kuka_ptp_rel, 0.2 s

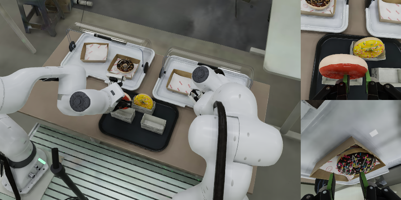R joints 24 2 -15 -137 -57 155 -80, 578 -352 70, 47 -30 -83, 62 78 7, 49. L joints -18 -27 -36 -156 30 163 -88, 326 36 130, 59 -16 -79, 6 -97 24, 33. Camera -245 -293 1142, 52 19 -84, 35 -94 0

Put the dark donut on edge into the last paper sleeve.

R: PTP_REL {A1 -0.33, A2 1.29, A3 -0.27, A4 0.74, A5 -0.45, A6 0.77, A7 0.28}
R: GRIP(48.2)
L: PTP_REL {A1 0.66, A2 -0.06, A3 -1.94, A4 0.49, A5 -1.73, A6 0.17, A7 -4.05}
L: GRIP(0.0)
